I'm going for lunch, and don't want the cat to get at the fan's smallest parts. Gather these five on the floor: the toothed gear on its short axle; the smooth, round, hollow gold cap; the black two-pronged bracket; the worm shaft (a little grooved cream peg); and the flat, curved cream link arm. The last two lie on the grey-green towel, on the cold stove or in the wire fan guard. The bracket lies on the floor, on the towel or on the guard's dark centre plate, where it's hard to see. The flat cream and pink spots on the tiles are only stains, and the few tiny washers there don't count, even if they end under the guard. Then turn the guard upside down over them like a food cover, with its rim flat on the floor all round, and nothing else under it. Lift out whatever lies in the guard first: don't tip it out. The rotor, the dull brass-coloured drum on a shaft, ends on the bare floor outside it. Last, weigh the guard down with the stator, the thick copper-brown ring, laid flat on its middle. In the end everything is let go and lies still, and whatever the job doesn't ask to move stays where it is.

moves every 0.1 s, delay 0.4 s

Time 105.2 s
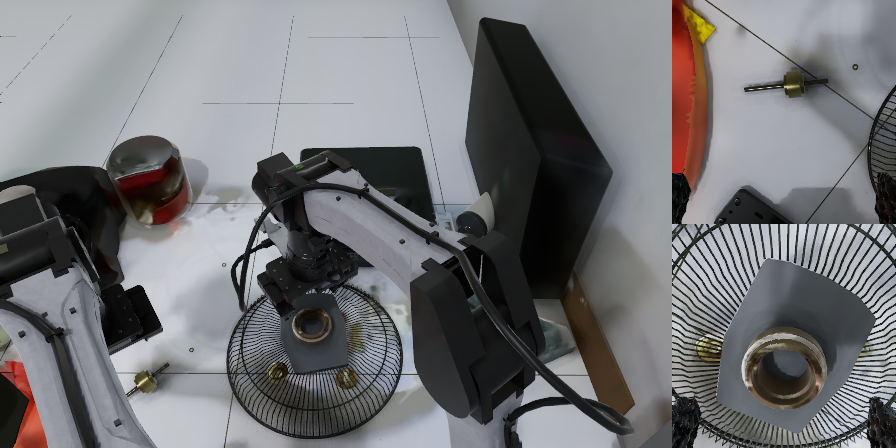C546 R487652358492599510581501558083 L426639328487596523582498557093

R543497494506496504500 L501501498
R535495498507495505500 L501501498
R529496500507495504500 L501501498
R523499500506495504500 L501501498
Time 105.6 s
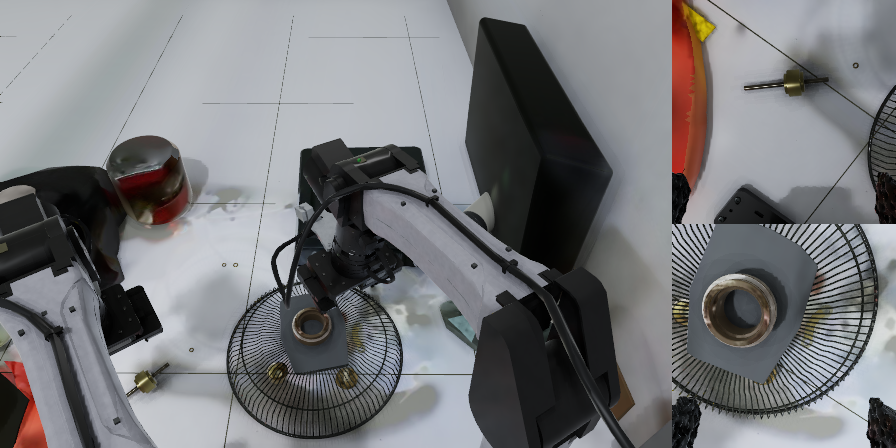C546 R505646354490599514583501555083 L426639328487597522582498557093

R516501500504495503500 L501501498
R514501500504496503500
R512501500504496502500
R511501499503497502500
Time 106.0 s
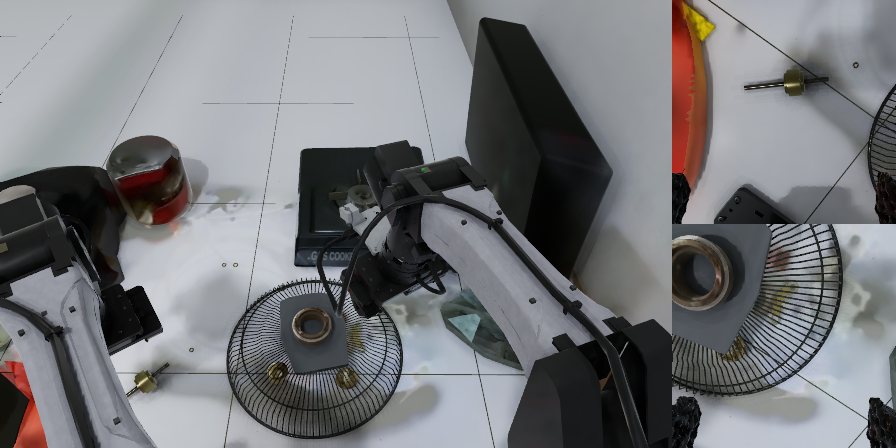C546 R515644353486597520583501555083 L426639328487597522582498557093

R510501499503497502500
R510501500503497502500
R511502499503498502500
R510501499503498502500
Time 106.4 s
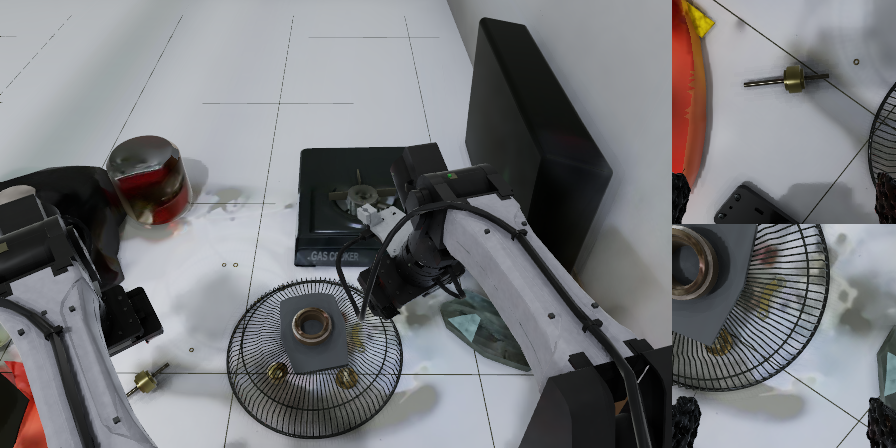C546 R519643353484596522582501557083 L427640327488597521582498557093

R507501499502498501500
R504502499502498501500
R502503499
R502503499
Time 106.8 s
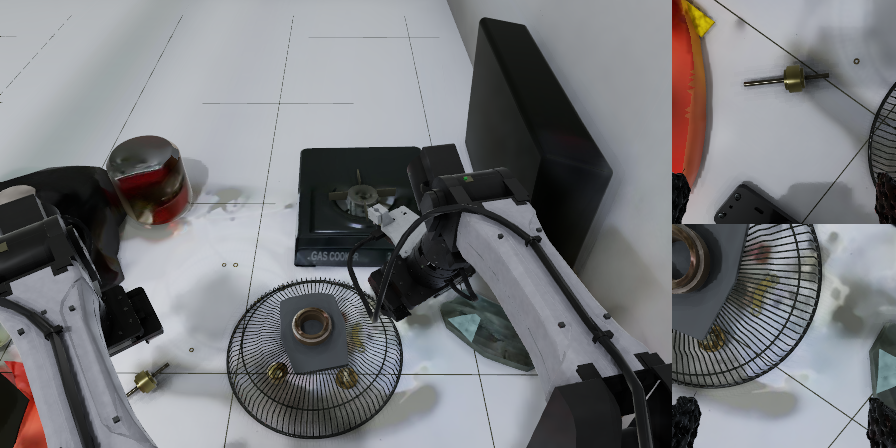C546 R522643353482595524582501557083 L427640327488597521582498557093

R502502500
R502502500
R502502500
R501502500
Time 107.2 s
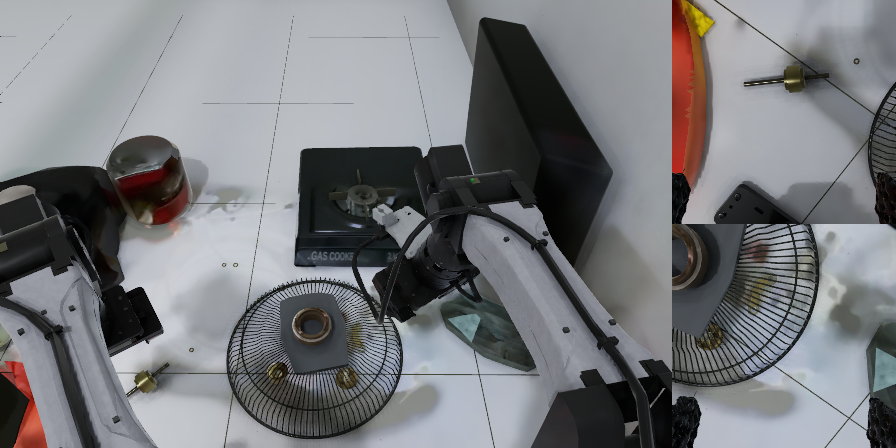C546 R523643353481595524582501557083 L427640327488597521582498557093

R501502500
hold
hold
hold
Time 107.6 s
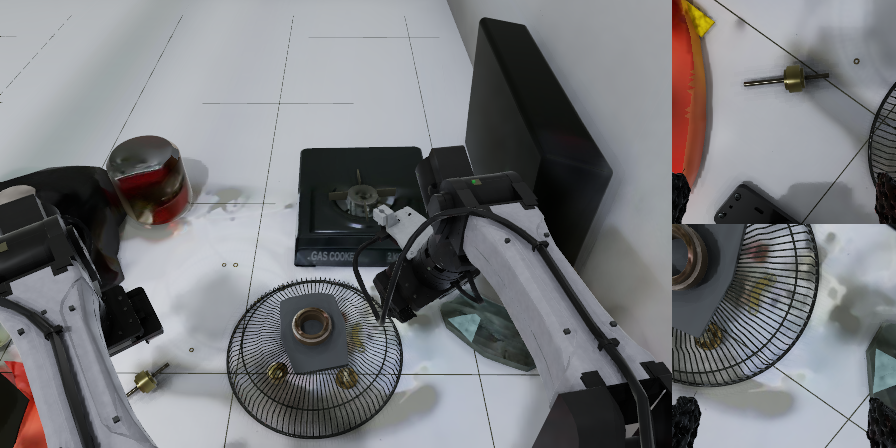C546 R523643353481595525582501558083 L427640327488597521582498557093

hold
hold
hold
hold
hold
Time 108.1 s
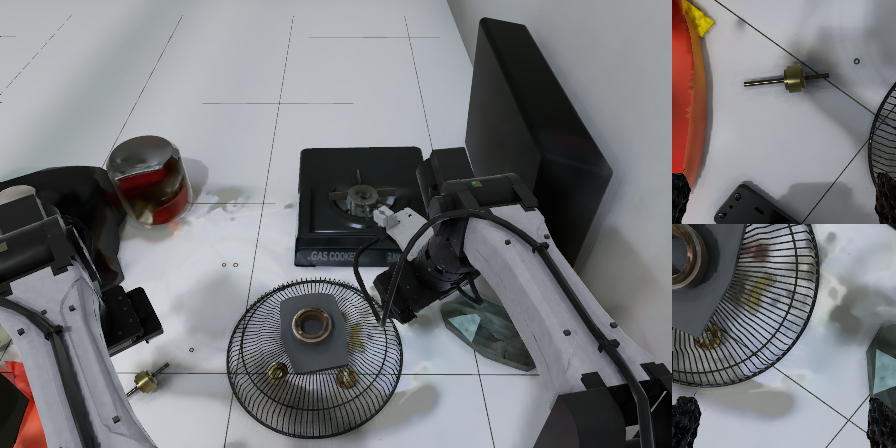C546 R523643353481595525581501558083 L427640327488597521582498557093

hold
hold
hold
hold
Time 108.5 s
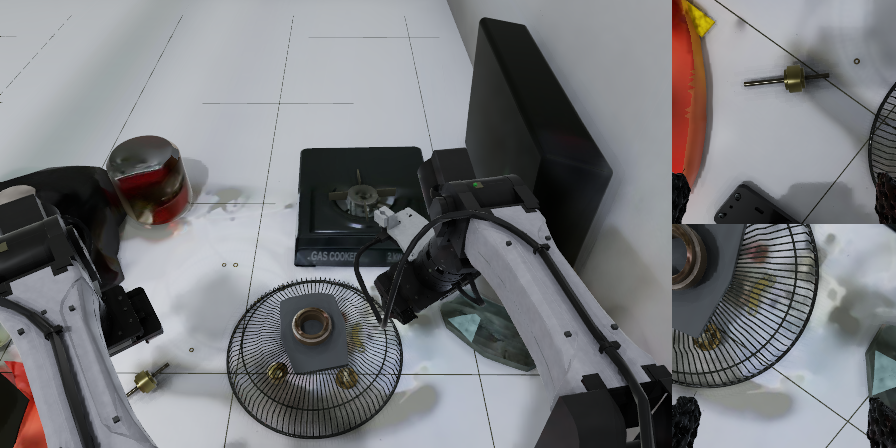C546 R523643353481595525581501558083 L427640327488597521582498557093

hold
hold
hold
hold
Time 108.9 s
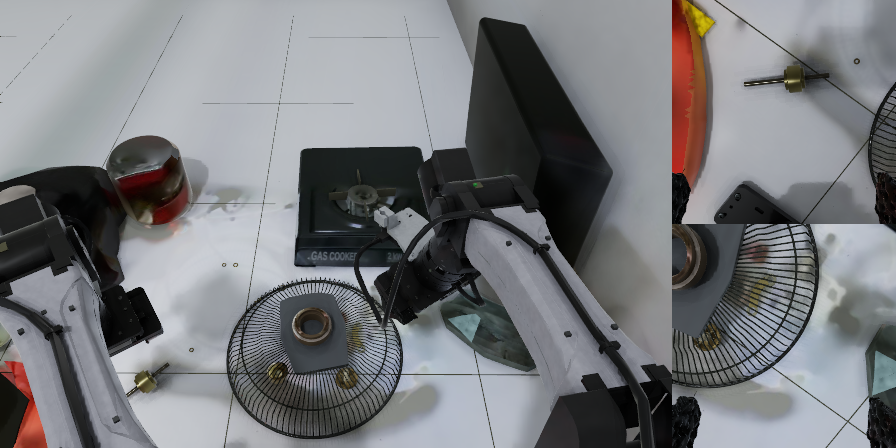C546 R523643353481595525581501558083 L427640327488597521582498557093

hold
hold
hold
hold
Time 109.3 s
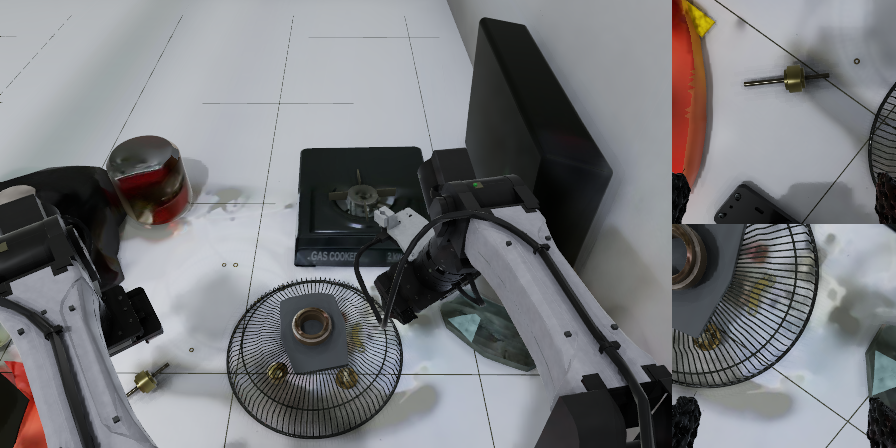C546 R523643353481595525581501558083 L427640327488597521582498557093

done
